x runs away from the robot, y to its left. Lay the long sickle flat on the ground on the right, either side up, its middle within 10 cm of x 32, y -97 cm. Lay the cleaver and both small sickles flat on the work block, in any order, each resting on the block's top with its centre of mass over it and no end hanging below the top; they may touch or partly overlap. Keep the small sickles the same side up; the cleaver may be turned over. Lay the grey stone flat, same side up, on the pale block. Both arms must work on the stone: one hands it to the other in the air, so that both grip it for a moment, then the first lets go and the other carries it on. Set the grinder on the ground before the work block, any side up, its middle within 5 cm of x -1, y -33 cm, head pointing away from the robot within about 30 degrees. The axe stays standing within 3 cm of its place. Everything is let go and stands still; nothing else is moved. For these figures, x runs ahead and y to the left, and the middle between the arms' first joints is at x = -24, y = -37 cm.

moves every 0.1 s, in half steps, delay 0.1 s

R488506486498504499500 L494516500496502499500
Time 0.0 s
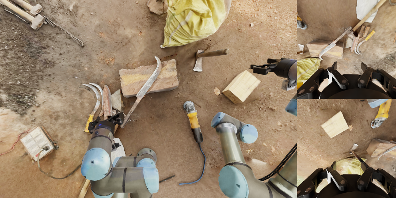C584 R642678314485587546405500469088 L459676253486587547405501470088

R479512474494508500500 L487532497491504498500
R456524447487516499500 L474568494481508497500
R441532430481522499500 L467590492476510494500
R418542411477530498500 L456616490467512492492
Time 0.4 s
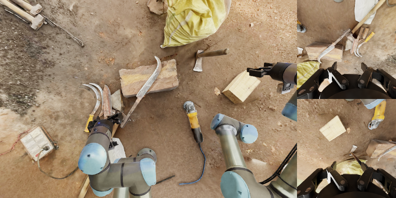C584 R639680310487589544404499474088 L457681252488590543404500472088

R411546409474534496500 L452626491465514492492
R400548412472536497500 L448634490463514491488
R397550418472536497500 L450634488463514491495
R387548427479534499500 L450632488463514491492
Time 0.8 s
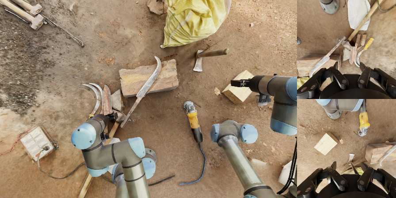C584 R621689292498596529400499497088 L447706250496598520402500481077

R383550435485532500500 L450632488463516493500
R373550447490528500500 L450632488463516491493
R370552458492528500500 L448630488463514491500
R364550474494528501500 L450630490463514491493
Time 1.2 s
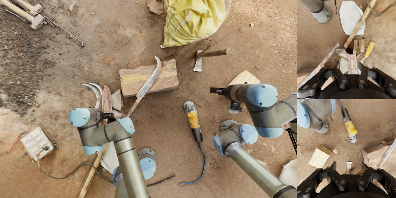C584 R599698280503598519401500517088 L438730248503600496400502490070

R362550483496528501500 L448630490465514492495
R359550498496528501500 L452618491467514492493
R361550504496528501500 L456604490471512493500
R362552516494526501500 L469572493478508495500
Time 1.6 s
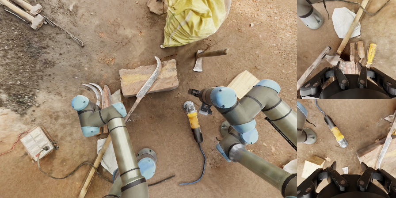C584 R574707278505599515406500534088 L429753246507596474400506498063

R361554520494524501500 L478552495485506498500
R362556532494520500492 L490522500494502500500
R363558538496518499492 L496510499
R368558549496514499486
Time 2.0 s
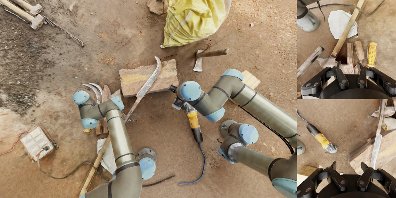C584 R549717282507599511412501548084 L426762245507594465400508501061

R371558555496514499493
R373558561494514500487
R373560563494514500493
R385556558494512500489
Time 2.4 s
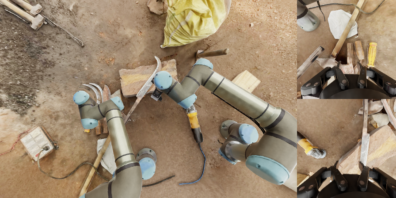C584 R525728293508599507417503555070 L426762245507594466400508501061

R398550552496512499495
R426534535498508499494
R449524525498506499500
R476512510
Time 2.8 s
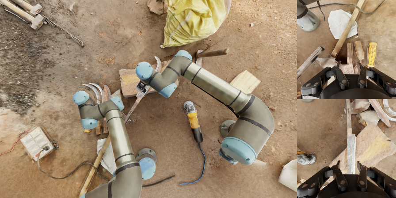C584 R508736301509599504421505561061 L426762245507594466400508501061

R489506505
hold
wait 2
R498520500 L498514492
R496536501 L496528483
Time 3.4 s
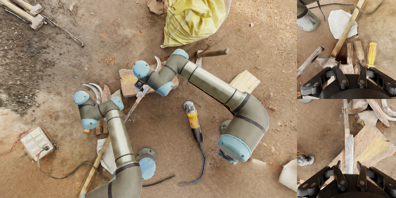C584 R506737302510599503421506561061 L426762245507594466400508501061

R494564501500498502500 L492552469500502500492
R494576500 L490566461500504500492
R496574499 L494566468498502499492
R498560499 L496558483
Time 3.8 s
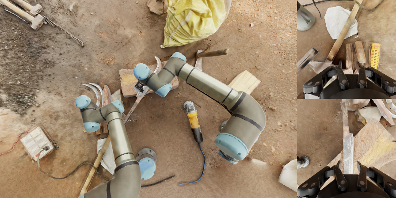C584 R505748303509600504421505561061 L424771240507594466400508502053

R500542500 L499552494
R501532498 L500552498
R500516498 L500540502500502500495
R500508500 L500530508500502500495
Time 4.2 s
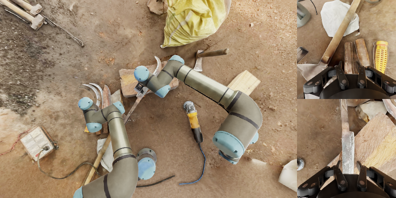C584 R505755303509600504421505561061 L424780239507594465400508501053

L501516506500502500495
L501508504
R500502500500498500460 L500502500500500500460
R500502500500498500460 L500500500500500500460
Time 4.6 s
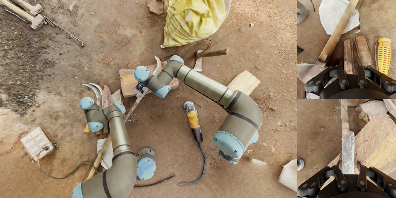C584 R505755303509600504421505561060 L424783239507594466400508502048

R500502500500500500460 L500500500500500500460
R503506497500500498460 L500500500500500500460
R503506497500500498460 L500500500500500500460
R503506497500500498460 L500500500500500500460
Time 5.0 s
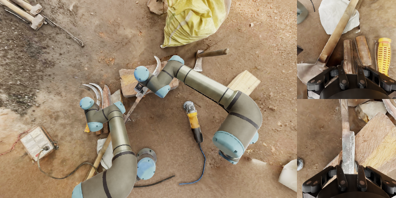C584 R504755303508600504421504561045 L424783240507594466400508502040

R503506497
R503506497
R503504497
R503504497
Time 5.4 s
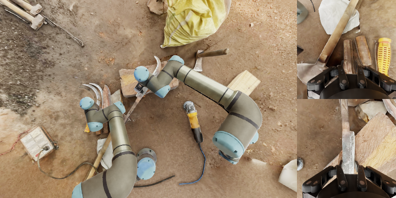C584 R504755303508600504421504561045 L424783240507594466400508502040

R503506497
R503506497
R503506497
R503504497
R503504497
R503506497
R503506497
R503504497
R503504497
R503504497
R503506497
R503506497
R503504497
R503488497
R503472497
R512444497
R516422498
R541396492
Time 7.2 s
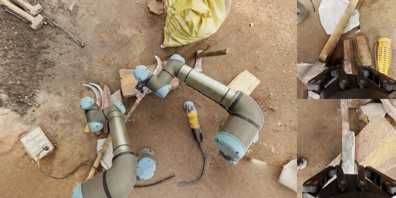C584 R506750302510599503421506561046 L424783240507594466400508502040

R559380487
R598394478499504502490
R623422471499510502490
R648460467497516503490 L500482500
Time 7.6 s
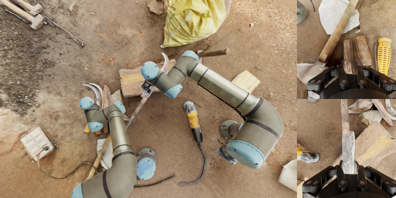C584 R519732299509600503421506562045 L424783240507594466400508502040

R650476467499516502490 L500464500
R655492468496516501490 L501440504
R653492468496516501490 L501430506500504502490
R653492468496518501490 L506402509503508503490
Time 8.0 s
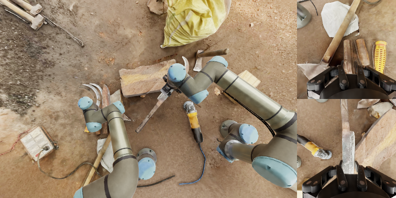C584 R546728293509600499428507569045 L424776239507594465400508502040

R652492466498516500490 L507378513505512503490
R654492472498516500490 L513354517505516505490
R655494478497516503490 L513348519505518505490
R656496490497518503490 L533358533506522507490
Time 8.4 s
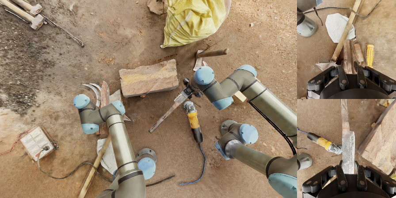C584 R574727287508600496436508576045 L426754241503594467401506510040

R656496498496518501490 L547368548508524506490
R656498515498512500490 L568406567513542511490
R657498525500508500490 L574432574518556514490
R654500538 L589468583521566517490
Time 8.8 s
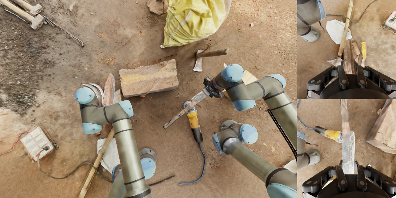C584 R603727287507600493443509582045 L435732250491596473405500530040

R652500547 L592482586518562516490
R647504562 L597496591516558516490
R645504569 L597498591516558515490
R638506581 L599498593518558516490
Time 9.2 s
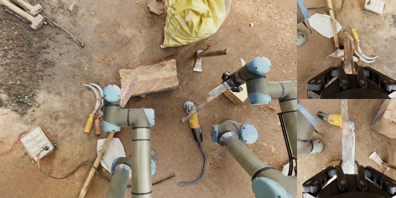C584 R627727295506600493444509582046 L450729264476596489421487560040

R633504588 L597496591518558514490
R624506601 L597496591518558516490
R619506606 L599496591516558515490
R611510614 L596504587516560516490
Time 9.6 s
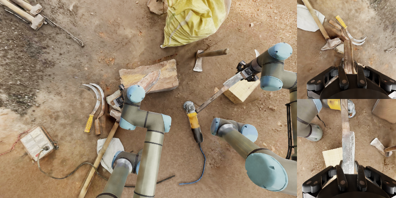C584 R651728310506600493444509582046 L468729281467594510449473582040

R606510620 L592508586518562516490
R594512629 L572538566514546513490
R587512635 L559558553508528508490
R574514640 L529582526503508503490
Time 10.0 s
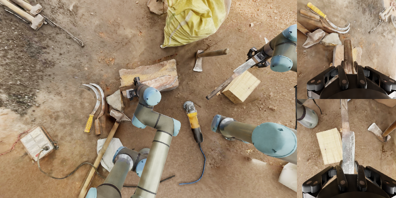C584 R672730335506600493444509582046 L486732297466588534486460591040

R571514643 L514586513
R563518645 L498570500
R563520645 L500546502
R559546636 L500526502
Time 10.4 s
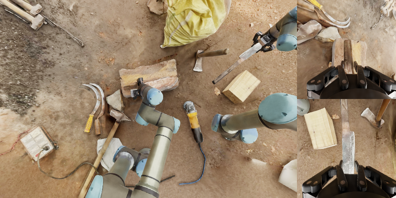C584 R683733358506600494444509582046 L488746299466587535489459590040

R557566628 L500522500
R542608593 L500512502
R528630563 L500506500
R512646524 L500502502500500500517
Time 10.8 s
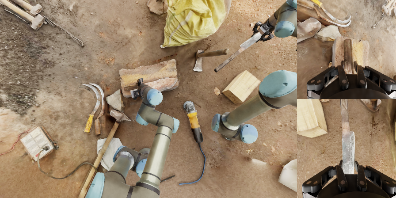C584 R693748382506600494444509582046 L488750299466587535489459590041

R507642511 L500500502500500500517
R502612500 L500500502500500500518
R502586500 L500498502500500500514
R502548500
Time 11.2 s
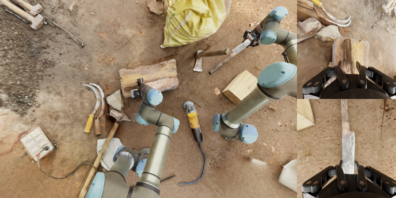C584 R694772385506600494444509582046 L488750299466587535489459590057

R502534500
R502520500
R502522500
R502512500
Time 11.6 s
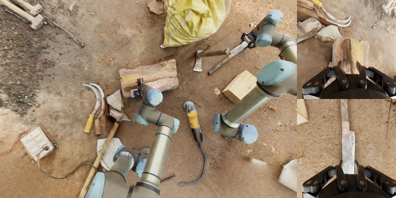C584 R694778384506600494444509582046 L488750299466587535489459590058

R502506500
R502498500500500500525
R502498500500500500525
R502498500500500500525
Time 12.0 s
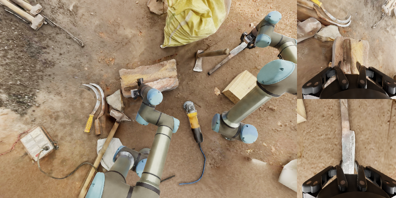C584 R694779384506600493444509582049 L488750299466587535489459590058

R502498501500500500518
hold
hold
hold
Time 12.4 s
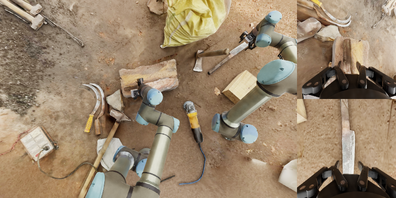C584 R694779385506600493444509582070 L488750299466587535489459591058

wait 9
R500482500 L506484492
R500462500 L513466486
R497430497 L525434475
R496412491 L532418469
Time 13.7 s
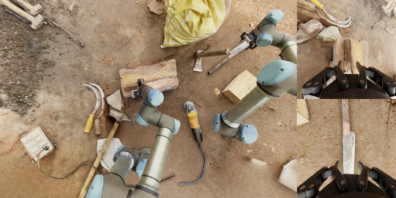C584 R694777384506600493444509582070 L489747298466587535489459591058

R491384480 L503414456498486492500
R485364475 L470420448496472484500
R476360452502496500500 L421452448491454473500
R467368434502492500500 L395478452490446469500
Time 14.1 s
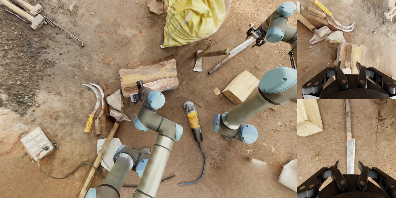C584 R692755380506600493444509582070 L488732289468590529476462590058

R454402400502484501500 L376500457488442468500
R447426386503478503500 L378500456488442468500
R440452369503474505500 L380504458488442468500
R444456368503474503500 L380508458488440468500
